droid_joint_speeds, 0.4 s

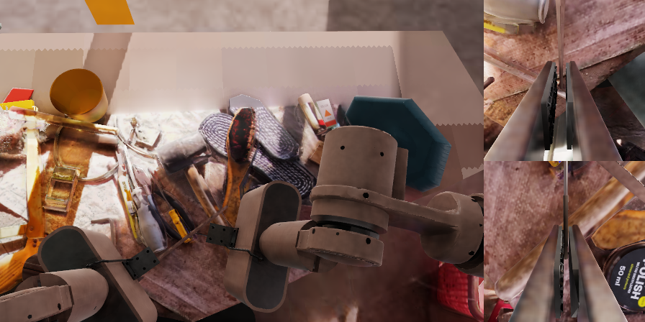R joints -34 74 8 -91 58 74 -1, 345 -123 64, 7 24 -97, 96 -27 0, 3. L joints -106 -113 160 -88 -7 114 -19, 297 34 79, 1 0 -100, -82 -57 -1, 5. Camera 322 -100 651, 26 -8 -96, -6 -100 7

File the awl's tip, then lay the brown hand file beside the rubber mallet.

[0.00, 0.00, 0.00, 0.00, 0.00, 0.00, 0.00, 1.00, -0.03, -0.04, -0.01, 0.08, -0.01, -0.03, 0.01, 1.00]
